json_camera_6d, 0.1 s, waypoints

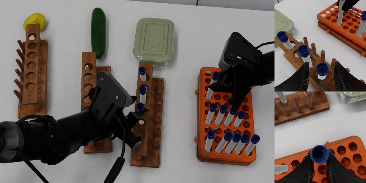R 181 -18 735, -54 22 81, 38 -80 47, 11. L 0 34 683, 64 -21 74, 63 70 -35, 29. Camera 739, 0 -49 -87
{"right": {"position": [0.181, -0.018, 0.735], "rotation": [-0.747, -0.564, -0.352, 0.381, -0.797, 0.469], "gripper": 0.011}, "left": {"position": [0.000, 0.034, 0.683], "rotation": [0.442, -0.685, -0.578, 0.625, 0.698, -0.349], "gripper": 0.029}}

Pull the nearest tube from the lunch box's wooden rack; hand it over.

{"right": {"position": [0.182, -0.008, 0.755], "rotation": [-0.748, -0.564, -0.350, 0.384, -0.798, 0.465], "gripper": 0.009}, "left": {"position": [0.002, 0.034, 0.685], "rotation": [0.445, -0.681, -0.581, 0.624, 0.701, -0.345], "gripper": 0.007}}
